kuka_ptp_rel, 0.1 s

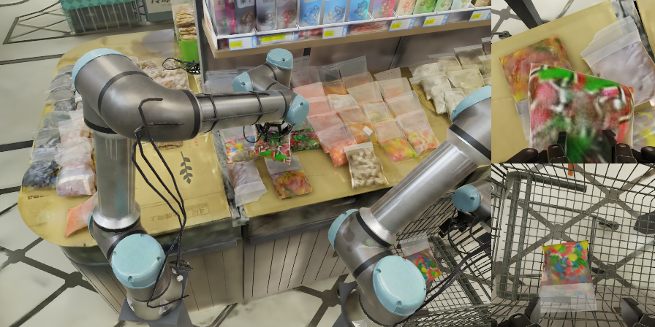R joints 29 -53 116 -149 -90 -84, 362 -690 -122, -4 7 -100, -39 92 8, 88. L joints 47 -74 96 -112 -90 -44, 513 -1 157, 0 0 -100, 0 100 0, 42. Camera -319 22 924, 67 6 -74, 9 -100 1

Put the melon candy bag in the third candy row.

R: PTP_REL {A1 -0.09, A2 3.37, A3 -1.35, A4 -1.92, A5 0.14, A6 -0.26}
L: PTP_REL {A1 -1.34, A2 2.62, A3 -3.42, A4 0.80, A5 0.00, A6 -4.05}
L: GRIP(2.4)
